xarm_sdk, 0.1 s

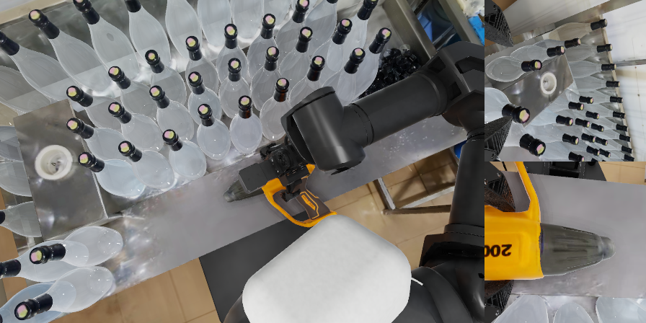R 284 -69 22, -1 18 -98, 100 10 1, 87. L 272 554 325, 72 -39 -58, -48 -88 0, 92. Camera 201 48 845, 18 -7 -98, -35 -93 0
right.set_servo_cartesian([284.3, -69.3, 22.5, 179.5, -10.1, 95.8])
right.set_gripper_position(796)
left.set_servo_cartesian([272.5, 554.1, 325.1, -179.9, -54.8, -29.0])
left.set_gripper_position(850)

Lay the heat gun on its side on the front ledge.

right.set_servo_cartesian([284.0, -69.3, 21.6, 180.0, -10.1, 95.7])
right.set_gripper_position(850)
